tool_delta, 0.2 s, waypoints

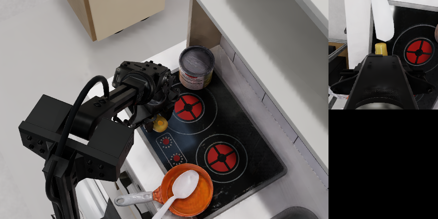R -15 830 371, -1 100 1, 80 0 60, 26. Camera 873, 0 91 42, 100 0 0

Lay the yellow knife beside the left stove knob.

R508495521501500487474
